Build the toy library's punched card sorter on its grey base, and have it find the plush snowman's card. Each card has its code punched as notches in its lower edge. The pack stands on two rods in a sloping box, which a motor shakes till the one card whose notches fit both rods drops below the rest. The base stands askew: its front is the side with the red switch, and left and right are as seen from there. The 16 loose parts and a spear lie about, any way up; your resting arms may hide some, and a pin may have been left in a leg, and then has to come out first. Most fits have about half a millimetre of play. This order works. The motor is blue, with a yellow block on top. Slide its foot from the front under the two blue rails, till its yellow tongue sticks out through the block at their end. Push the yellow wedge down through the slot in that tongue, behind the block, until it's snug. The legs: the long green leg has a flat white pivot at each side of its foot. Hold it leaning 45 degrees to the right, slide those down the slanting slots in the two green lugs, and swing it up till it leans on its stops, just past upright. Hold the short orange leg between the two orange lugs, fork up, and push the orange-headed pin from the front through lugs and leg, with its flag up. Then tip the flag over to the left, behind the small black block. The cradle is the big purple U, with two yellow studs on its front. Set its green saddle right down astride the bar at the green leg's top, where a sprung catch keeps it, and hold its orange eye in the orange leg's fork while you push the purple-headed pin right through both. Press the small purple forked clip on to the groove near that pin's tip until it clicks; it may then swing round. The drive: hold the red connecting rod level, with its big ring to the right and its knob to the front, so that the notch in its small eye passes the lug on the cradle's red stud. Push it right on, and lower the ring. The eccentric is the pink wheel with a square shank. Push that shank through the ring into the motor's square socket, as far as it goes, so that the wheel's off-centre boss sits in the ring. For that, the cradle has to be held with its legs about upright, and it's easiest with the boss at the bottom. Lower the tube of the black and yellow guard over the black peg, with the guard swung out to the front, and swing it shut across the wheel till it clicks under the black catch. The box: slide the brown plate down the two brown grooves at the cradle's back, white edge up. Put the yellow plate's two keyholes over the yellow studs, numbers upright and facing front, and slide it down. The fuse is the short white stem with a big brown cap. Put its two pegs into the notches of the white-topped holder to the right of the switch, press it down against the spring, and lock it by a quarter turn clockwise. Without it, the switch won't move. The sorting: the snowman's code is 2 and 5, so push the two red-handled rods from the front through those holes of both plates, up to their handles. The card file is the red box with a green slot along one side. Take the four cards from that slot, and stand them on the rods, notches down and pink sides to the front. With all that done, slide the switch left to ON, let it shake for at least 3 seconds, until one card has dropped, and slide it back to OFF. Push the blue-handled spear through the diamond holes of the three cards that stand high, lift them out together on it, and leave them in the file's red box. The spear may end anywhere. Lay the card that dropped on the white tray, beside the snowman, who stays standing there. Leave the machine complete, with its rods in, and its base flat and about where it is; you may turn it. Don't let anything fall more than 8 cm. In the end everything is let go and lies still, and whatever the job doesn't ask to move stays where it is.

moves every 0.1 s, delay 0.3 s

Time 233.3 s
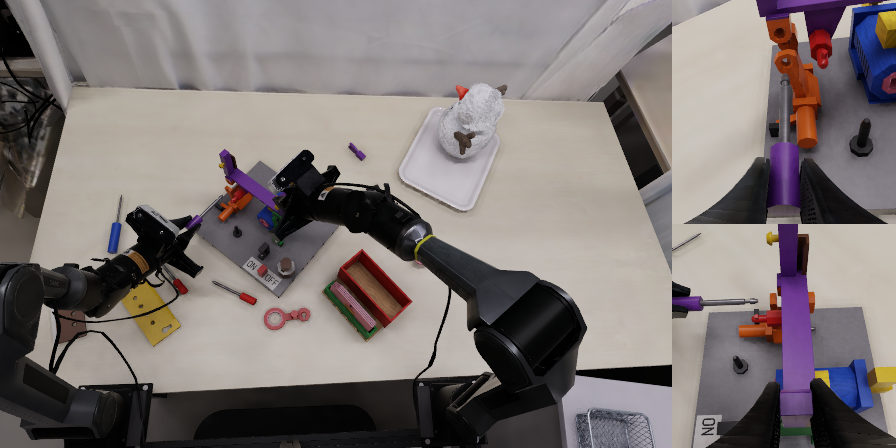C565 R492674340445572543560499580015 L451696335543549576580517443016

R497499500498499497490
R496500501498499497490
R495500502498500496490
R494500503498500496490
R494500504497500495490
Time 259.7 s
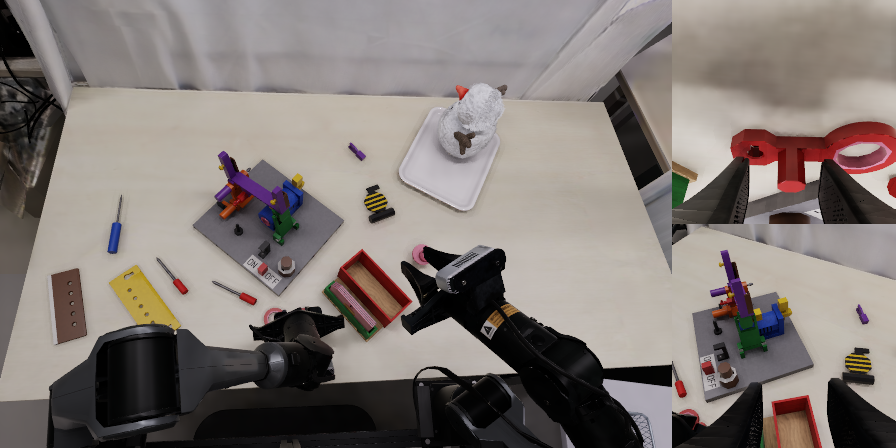C565 R543641302455554571584499555034 L503711295493586550401502484037

hold
hold
L500500500500500500464
L500500500500500500463
L500500500500500500479
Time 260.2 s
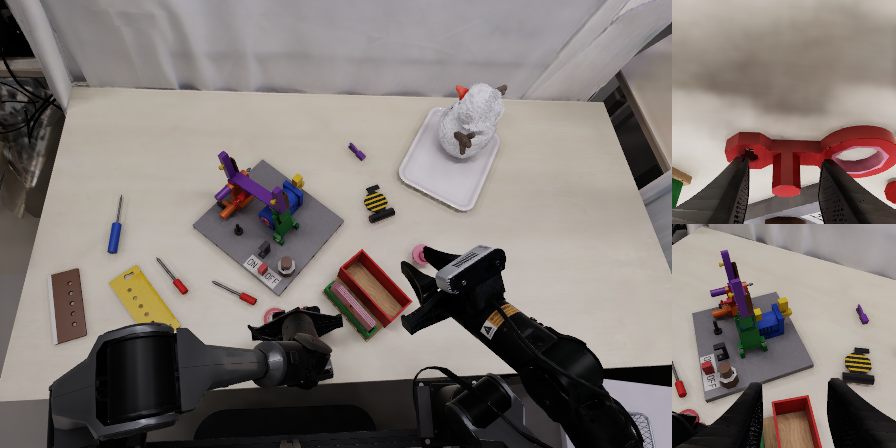C565 R543641302455554571584499555034 L502712295493587549401502483029

L500500500500500500488
L500500500500500500488
L500500500500500500488
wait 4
L500488500
L499475500
L494469505499494495490
L489467510498488489490
L485475513497484485490
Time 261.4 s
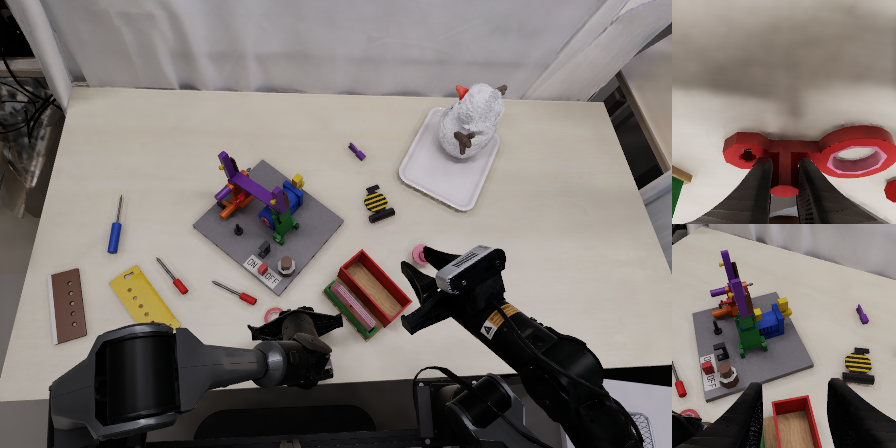C565 R543641302455554571584499555034 L502710295494587549401502483014

L482482513497483483490
L483487511497482482490
L484488510497482481490
L486489509497482481490
L487489509496482480490
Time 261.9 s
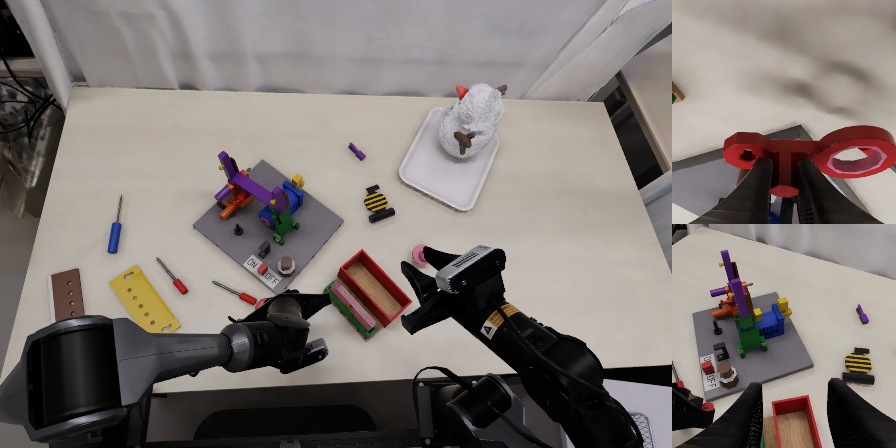C565 R543641302455554571584499555034 L495700300500588547408519465014

L491492509496482480490
L494494509496483479490
R494500511501501501500 L497495509496483479490
R488499521502501501500 L498495509495484479490
R481500532504501503506 L500495508496485481490
